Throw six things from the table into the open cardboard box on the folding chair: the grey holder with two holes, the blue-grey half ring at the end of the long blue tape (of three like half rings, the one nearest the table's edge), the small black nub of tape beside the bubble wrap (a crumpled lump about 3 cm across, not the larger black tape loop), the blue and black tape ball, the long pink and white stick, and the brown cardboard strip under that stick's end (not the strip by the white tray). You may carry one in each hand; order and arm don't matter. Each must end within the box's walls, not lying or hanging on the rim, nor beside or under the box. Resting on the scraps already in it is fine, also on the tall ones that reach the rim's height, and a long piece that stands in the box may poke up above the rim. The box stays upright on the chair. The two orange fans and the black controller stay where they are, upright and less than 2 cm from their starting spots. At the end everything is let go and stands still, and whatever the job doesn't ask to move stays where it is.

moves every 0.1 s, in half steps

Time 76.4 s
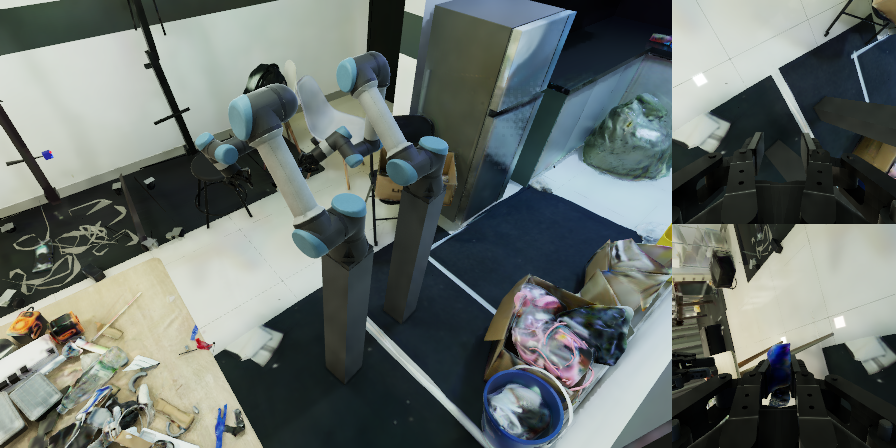C545 R457778624422557477556582513013 L404772585541590512590458514034

R612526609503506479490 L406502410505514512526
R612528609503506479490 L409504409504512511513
R610530608503508479490 L409506409502512513500
R612530609503508479490 L409506409502512513500
R612528609503508479490 L408506408502514513500
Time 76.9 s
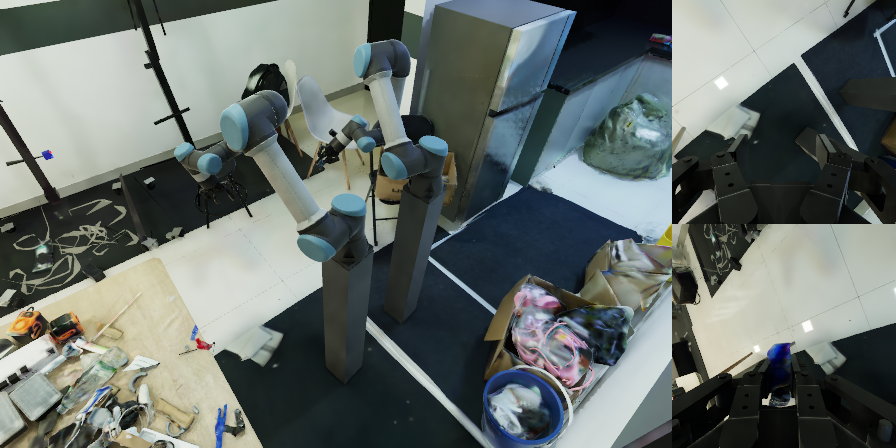C545 R483785649432571482570570511013 L384774565534594511594466503060

R610530608503508479490 L408506408502514510500
R609530609503508479490 L409508407501514511500
R609530609503508479490 L411510408501514511500
R611528611504508480490 L411510408502514513500
R611528611504508480490 L411512408502514513500
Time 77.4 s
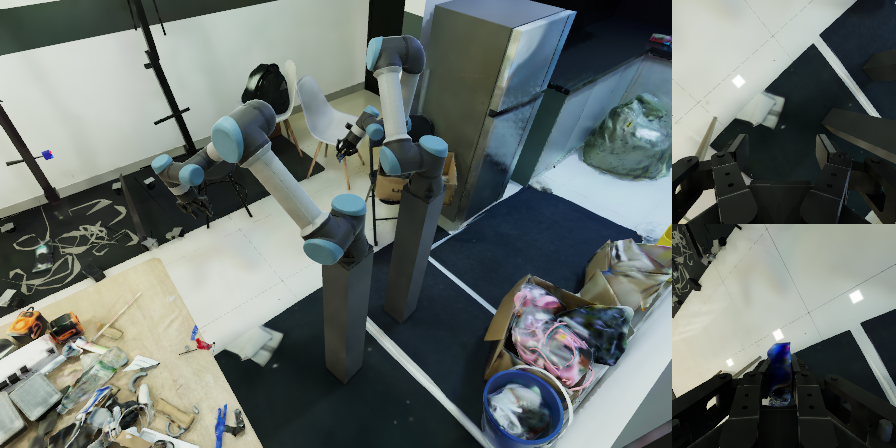C545 R509792674445582488582556507013 L364776544527596509596474491060

R609528612504510480490 L412516406501516514500
R611530611506510478490 L409518407499518513500
R609532609504510480490 L409520407501520514500
R610534608504510480490 L409520407501520514500
R609534609504510480490 L412522406500520516500
